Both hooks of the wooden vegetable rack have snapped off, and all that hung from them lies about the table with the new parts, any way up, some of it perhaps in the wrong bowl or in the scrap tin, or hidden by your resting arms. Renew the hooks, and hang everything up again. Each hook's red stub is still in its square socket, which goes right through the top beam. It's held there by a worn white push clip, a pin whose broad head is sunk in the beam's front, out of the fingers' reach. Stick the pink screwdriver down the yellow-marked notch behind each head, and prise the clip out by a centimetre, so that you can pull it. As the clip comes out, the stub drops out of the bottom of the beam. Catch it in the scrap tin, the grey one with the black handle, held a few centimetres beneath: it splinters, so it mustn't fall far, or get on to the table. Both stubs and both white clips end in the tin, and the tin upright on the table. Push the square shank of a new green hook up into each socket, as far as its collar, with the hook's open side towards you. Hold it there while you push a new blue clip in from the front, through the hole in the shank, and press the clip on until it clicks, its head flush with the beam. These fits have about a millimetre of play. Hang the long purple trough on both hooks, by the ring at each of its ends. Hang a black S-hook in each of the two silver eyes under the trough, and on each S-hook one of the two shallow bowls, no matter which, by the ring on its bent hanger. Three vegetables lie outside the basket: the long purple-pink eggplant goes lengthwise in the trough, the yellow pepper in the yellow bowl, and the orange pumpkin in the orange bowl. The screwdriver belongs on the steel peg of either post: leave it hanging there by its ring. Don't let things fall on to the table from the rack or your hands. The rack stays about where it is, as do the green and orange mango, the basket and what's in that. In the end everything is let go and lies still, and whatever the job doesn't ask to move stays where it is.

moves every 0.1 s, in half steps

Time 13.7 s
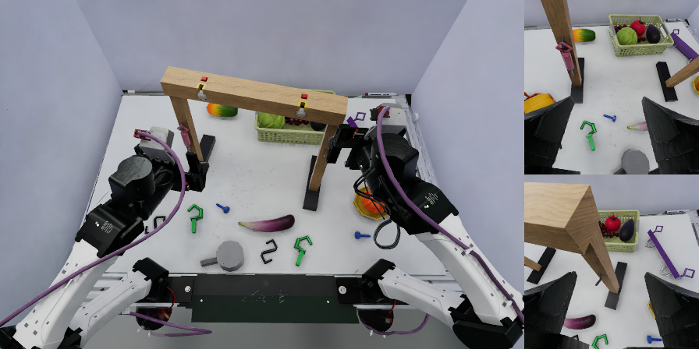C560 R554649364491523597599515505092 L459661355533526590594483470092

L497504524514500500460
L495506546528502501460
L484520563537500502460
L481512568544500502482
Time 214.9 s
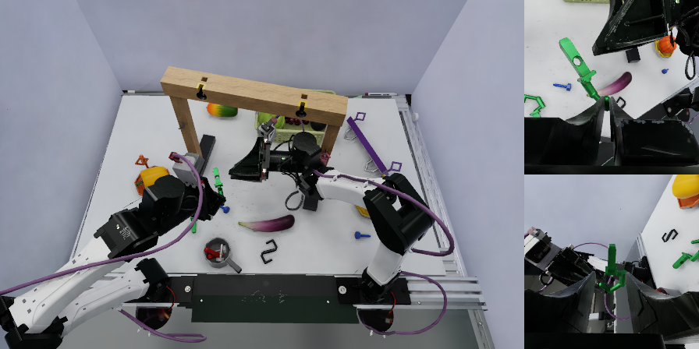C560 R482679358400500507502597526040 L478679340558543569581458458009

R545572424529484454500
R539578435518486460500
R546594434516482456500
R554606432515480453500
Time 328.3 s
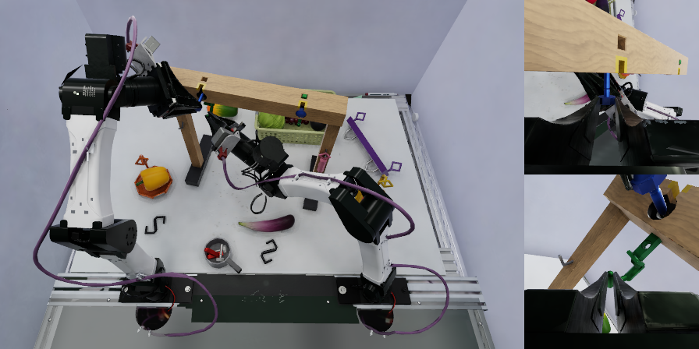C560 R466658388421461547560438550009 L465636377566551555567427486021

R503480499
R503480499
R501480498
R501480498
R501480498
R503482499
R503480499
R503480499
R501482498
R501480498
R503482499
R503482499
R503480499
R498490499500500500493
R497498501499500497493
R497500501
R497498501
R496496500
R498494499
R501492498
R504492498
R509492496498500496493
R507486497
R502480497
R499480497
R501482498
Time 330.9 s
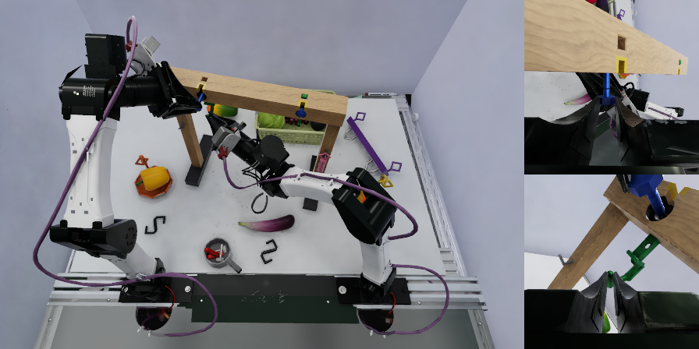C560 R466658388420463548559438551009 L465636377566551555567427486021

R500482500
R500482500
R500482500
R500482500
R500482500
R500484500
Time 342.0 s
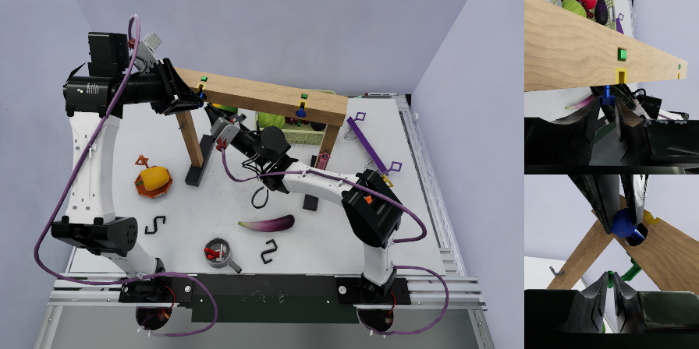C560 R466650388420464548559437551009 L465637380567549556567427484021

L506500528
L506500528
L505500527
L504500524
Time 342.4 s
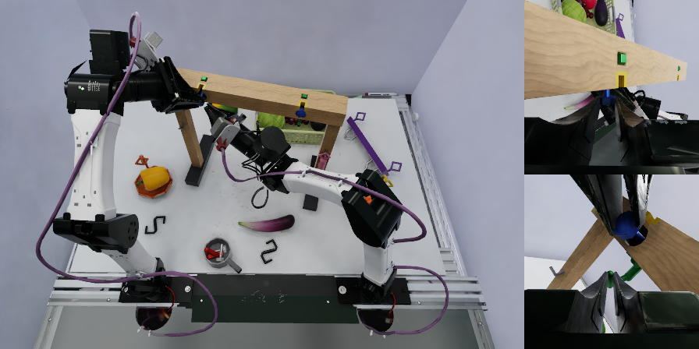C560 R466650388420463548559437551009 L466637382567550556567427485021

L503500521
L504500519
L504500519
L504500517
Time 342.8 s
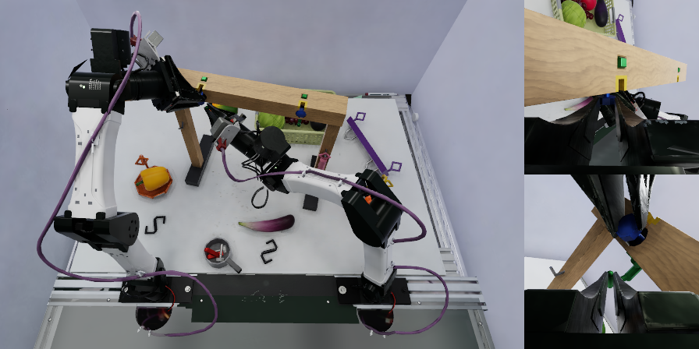C560 R466650388420463548559438551009 L466637382567549556567427484021

L501500513
L501500513
L503500511
L501500510
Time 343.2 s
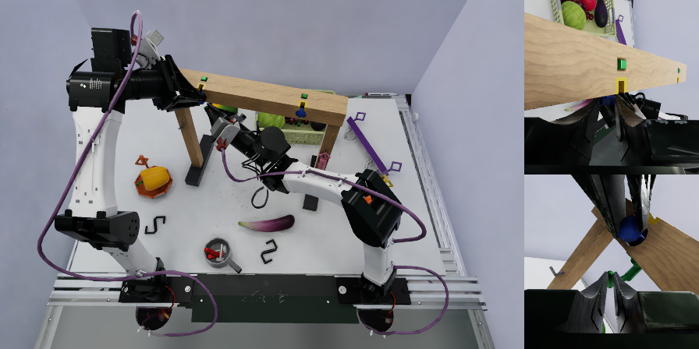C560 R466650388420463548559438551009 L466637383567549556567427484021

L502500508
L502500508
L502500508
L502500508
L502500508
L500500507
L500500507
L500500504
hold
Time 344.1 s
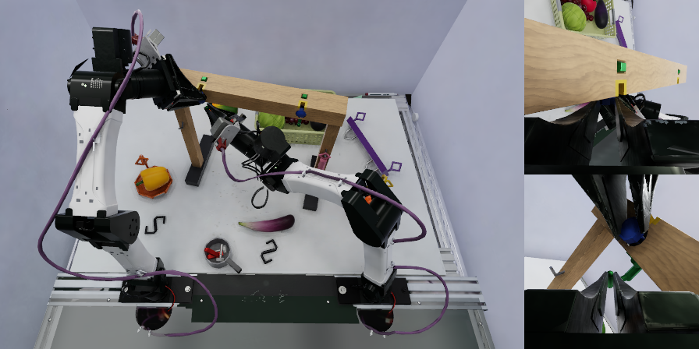C560 R466650388420463548559438551009 L466637384567549556567427484021

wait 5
L499500502500500500514
L500500500500500500510
L495500485502498501509
L491498469
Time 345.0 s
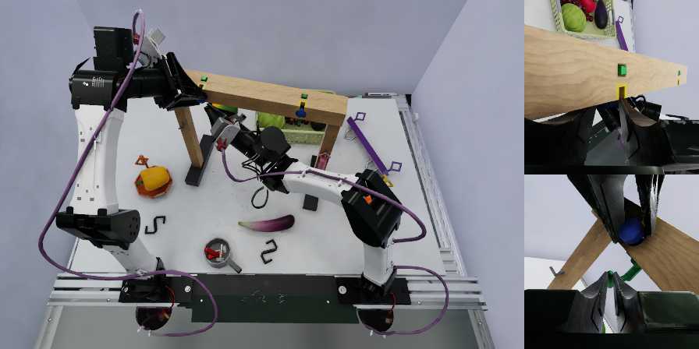C560 R466650388420463548559438551009 L466637384567549556567427484031

L487494468506492501500
L486488470511488502500
L485482474516482501500
L489482479518480502500
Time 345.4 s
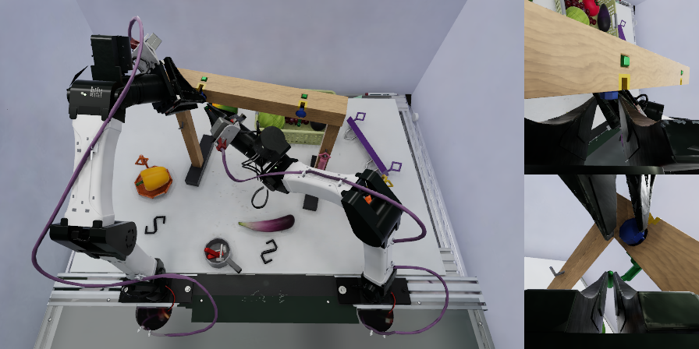C560 R466650388420463548559438551009 L465637382564548561568429484031

L491486485518480502500
L490486489518478502500
L487490494516478501500
L485492493516476501500
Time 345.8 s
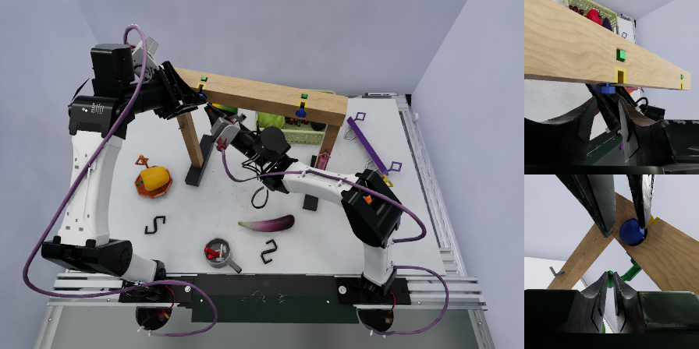C560 R466650388420463548559438551009 L465637380558544569570430485031

L485490493516476501500
L486490492518476502500
L485488490519476500500
L484490492519476500500
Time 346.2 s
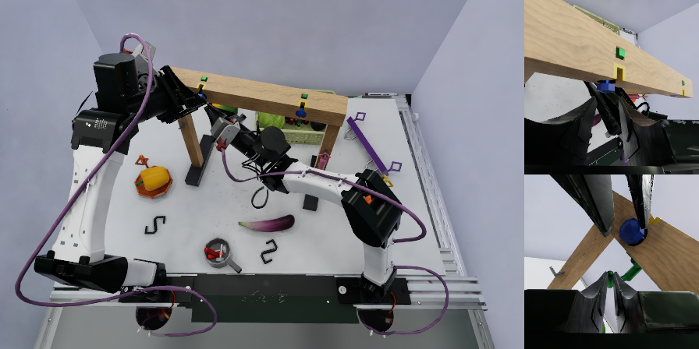C560 R466650388420463548559438551009 L465636379551539577572432486031

L483490494519474500500
L482488496518474502500
L482490496518474502500
L479492496518474502500
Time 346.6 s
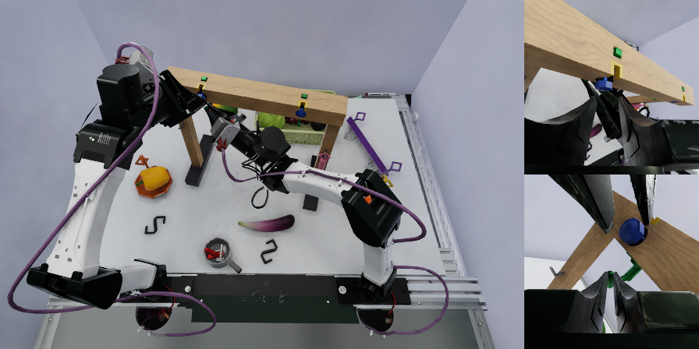C560 R466650388420463548559438551009 L465636379544533584574434487031

L479496496516474501500
L479494496516474501500
L479492496518474502500
L479494496518474502500
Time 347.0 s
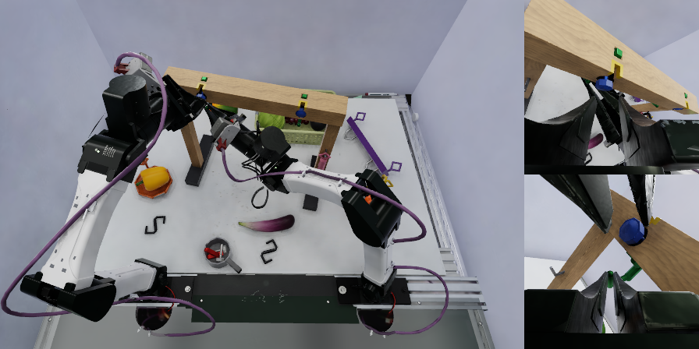C560 R466650388420463548559438551009 L465635378536527589576436489031

L477494495516474501500
L474494496517474499500
L477494495517476499500
L480496494514478500500
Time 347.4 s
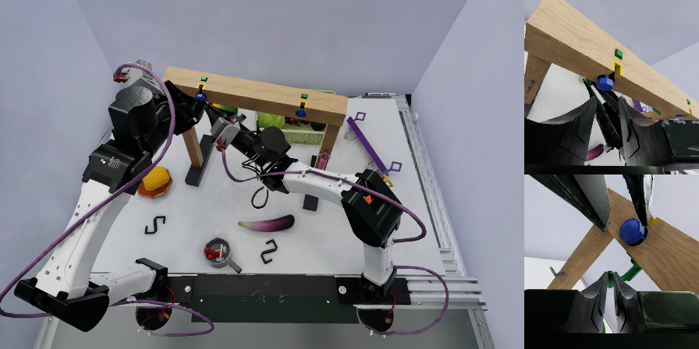C560 R466650388420463548559438551009 L465635377529521593577437490031

L484496499512484500500
L486498508507488500500
L487506513502490501500
L490510515499494502500
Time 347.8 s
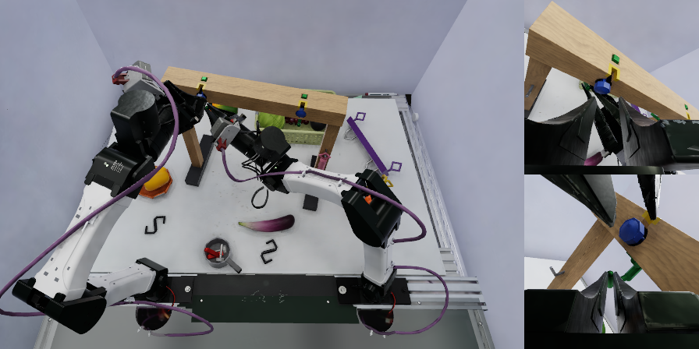C560 R466650388420463548559438551009 L465634378525517595577437490031

L493514515
L492512509
L489504503
L487500499
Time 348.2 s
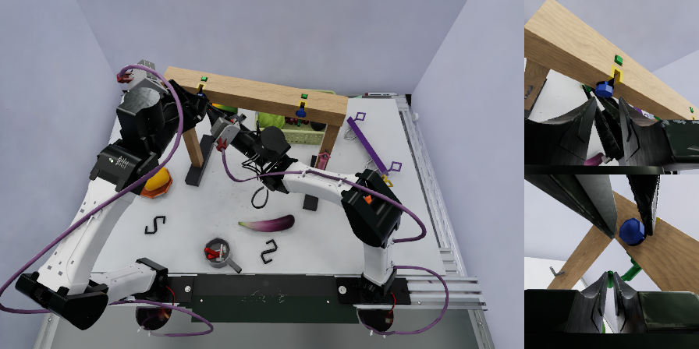C560 R466650388420463548559438551009 L466636380525518595577437492031

L487500499
L487500499
L487502499
L487502499
L487502499
L487502499
L487502499
L488502497
L490502496
L490502496
L490502496
L490502496
L490502496
L490502496
L490502496
L490502496
L490502496
L490502496
L490502496
L492504497
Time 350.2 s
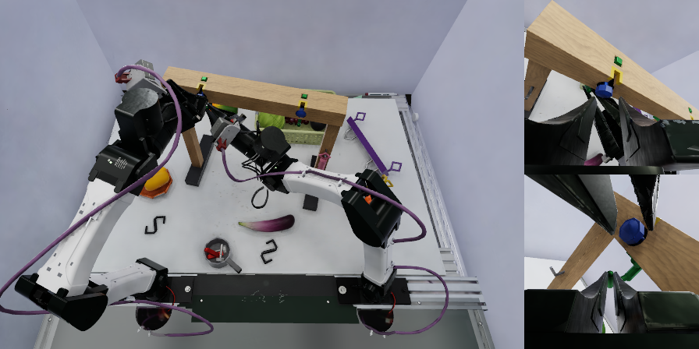C560 R466650388420463548559438551009 L465635379525517595577437491031

L497504498
L500506500
L499506502
L499506502
L499506502
L499506502499498502470
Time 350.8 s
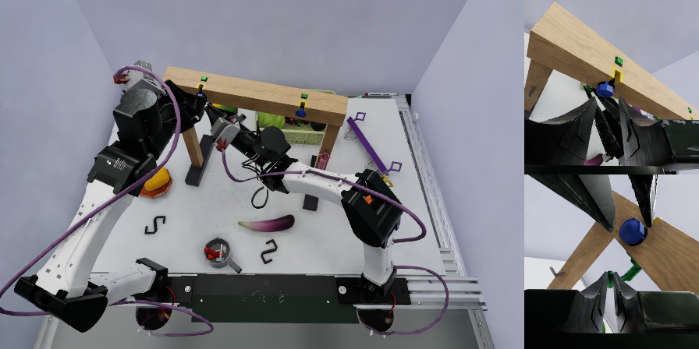C560 R466650388420463548559438551009 L465635379524517595577437492025

L499506502499498502470
L499506502499500502482
L502504501
L502504501
L503504499
L503502507500500500500
L504500512
L504498519503498499500
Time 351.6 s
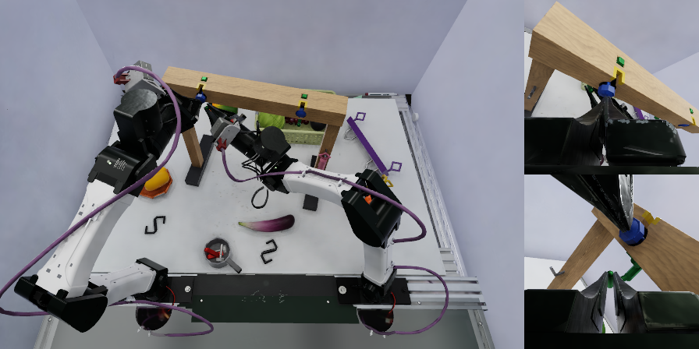C560 R466650388420463548559438551009 L465635379524517596577437492000

L505498527
L507498530
L506498532503498499500
L505498529
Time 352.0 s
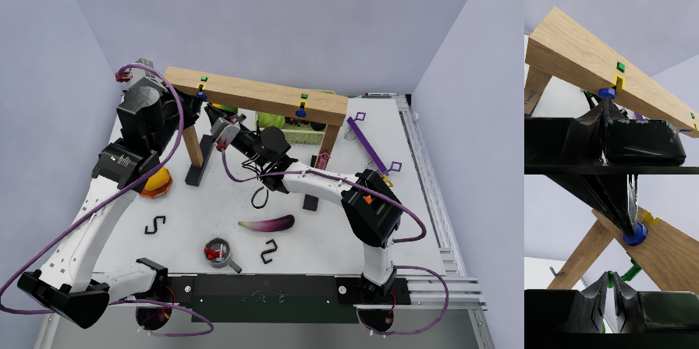C560 R466650388420463548559438551009 L465635382523516596577437492000

L505496527
L504498519
L505496515
L505498515
L505500515500500500500
L506502506497500501500
L507504500496502502500
L505504492
L502504485
L499504478
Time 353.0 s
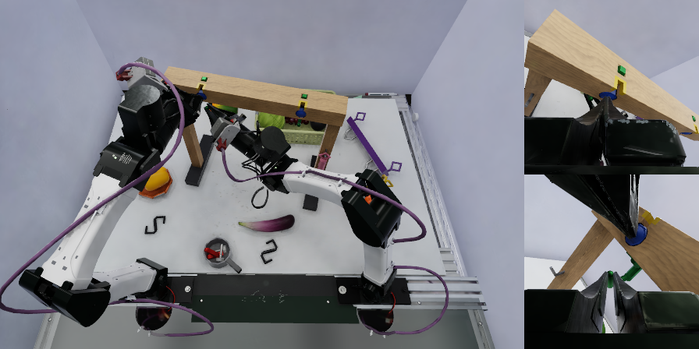C560 R466650388420463548559438551009 L465635383523516596577437492000

L495504473
L496506476
L499510478493502503500
L503516480493502503500
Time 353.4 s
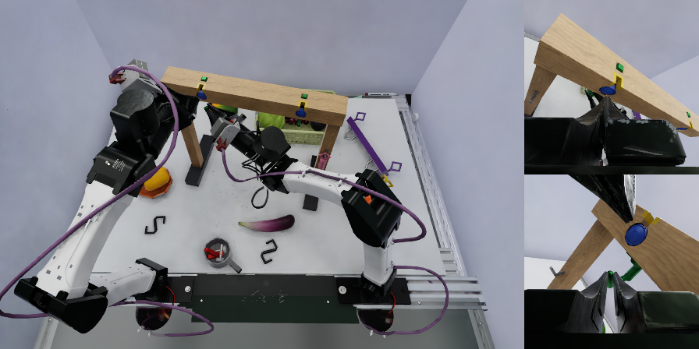C560 R466650388420463548559438551009 L463634380522515596577436492000

L506520480493502503500
L503514476493502503500
L504512474494504501500
L504510482494502501500
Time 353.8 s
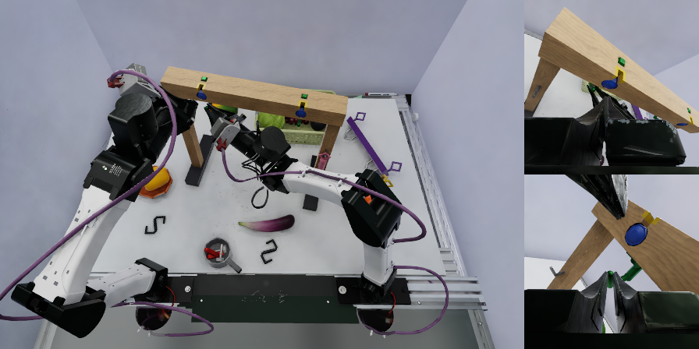C560 R466650388420463548559438551009 L462634377522515596577437492000

L506514490494502501500
L509516494493502503500
L509518496493502503500
L509518496493502503500
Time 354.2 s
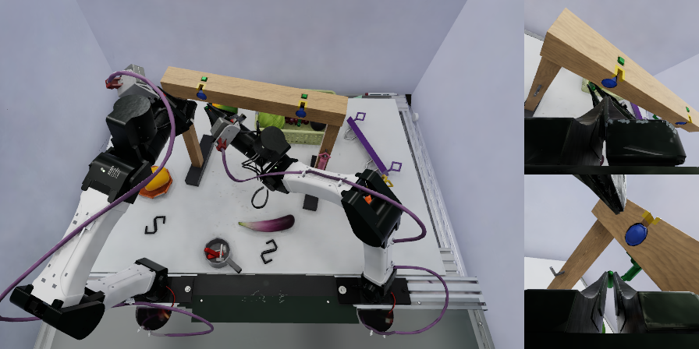C560 R466650388420463548559438551009 L462633376522515596577437492000

L509516496493504503500
L509518496493504503500
L509516496493504503500
L509516496493504503500
L509516496493502503500
L509516496493502503500
L509516496493504503500
L509516496493504503500
L509516496494504501500
R500500500500500500514 L504508498497502501500
R500500500500500500514 L500500500500500500500
R522506483501498503512
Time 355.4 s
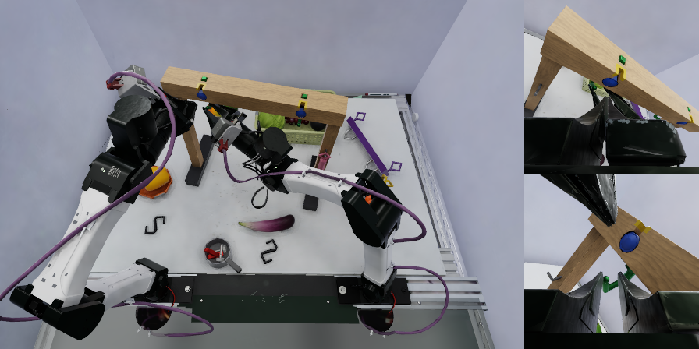C560 R466647387421459545561437549021 L462634376522515596577437492000

R541530472494498499500
R555538457486488500500 L504498498
R558536453478480501500 L504498498
R553546453469468500500
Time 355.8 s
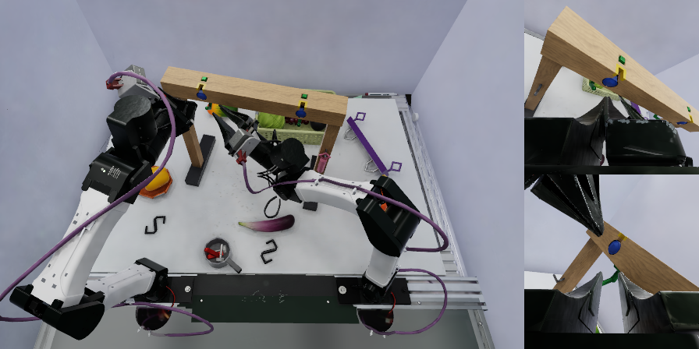C560 R475642377422451538562440550022 L462634376522515596577437492000

R553568460460462496500 L504498498
R542582474459466491500 L504498498
R537586471455462488500 L503500499
R536590466452460486500
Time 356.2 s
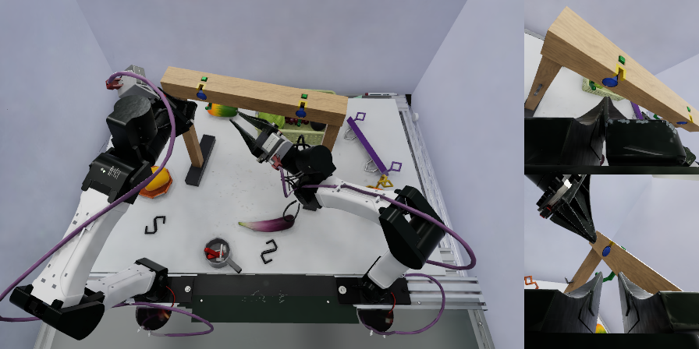C560 R487639369420447528557446561021 L462634376522515596577437492000

R534596472449462484500
R541588472449462484500
R545580474446462485500
R544584475442462483500
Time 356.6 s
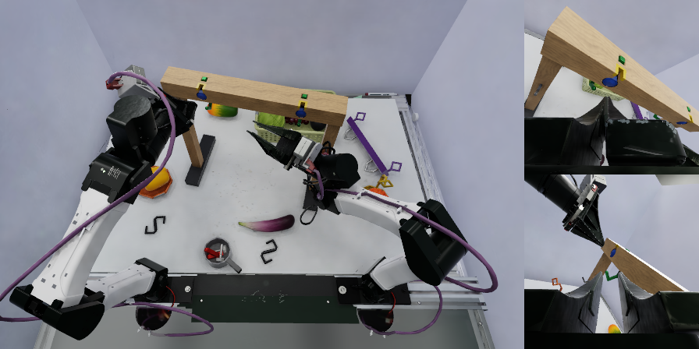C560 R498638361418446518548452573021 L462634376522515596577437492000

R548578480438464482500
R547572485432464484500
R547570489431466483500
R547566496426470482500
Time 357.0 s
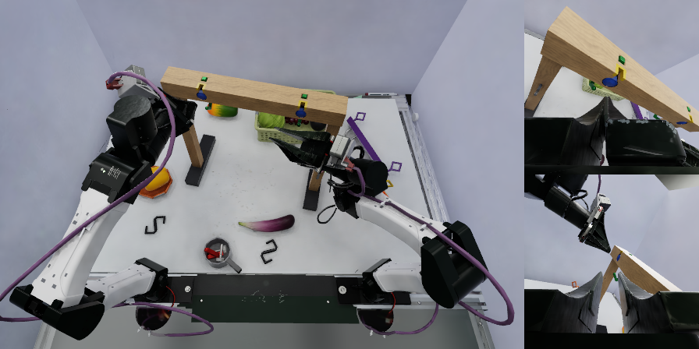C560 R510633353417446511538459583021 L462634376522515596577437492000

R547562501422472482500
R547560508418474480500
R547556520412478478500
R545554533406480477500
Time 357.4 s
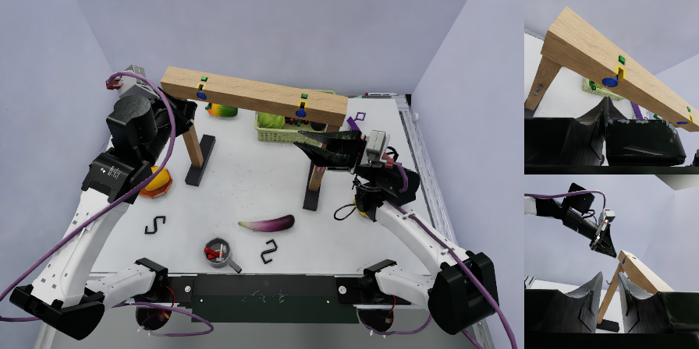C560 R522627346415448509531466589021 L462634376522515596577437492000

R543548541403482477500
R543532555402488476500
R546522566401494478500
R539526574402498479500
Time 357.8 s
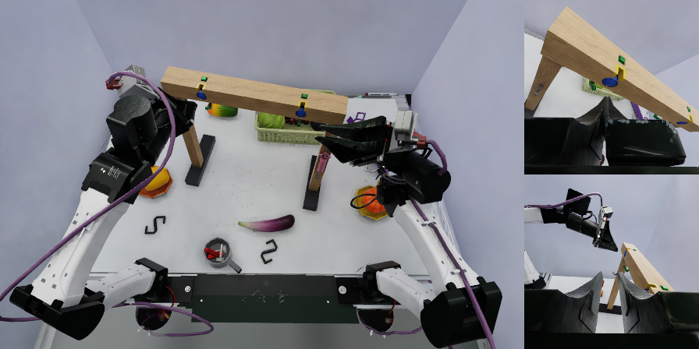C560 R531619346411456516528478594021 L462634376522515596577437492000

R541532589400502480500
R543540605398504481500
R539546607404506484500
R543556619401508488500
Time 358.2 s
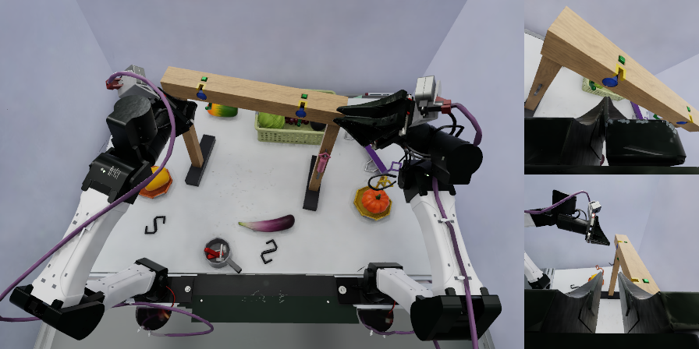C560 R538612352409468526531490595021 L462634376522515596577437492000

R547566624400510489500
R547566617407510494500
R553576618410512493500
R556588618411512496500
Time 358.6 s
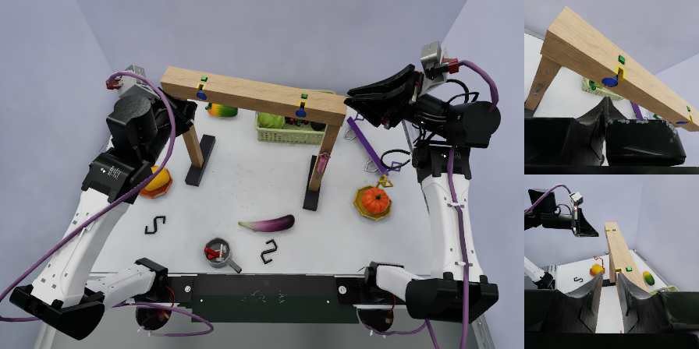C560 R544610362409480536536505593021 L462634376522515596577437492000

R552588608418512498500
R553604607418514498500
R555616601420514499500
R551610591425512500500
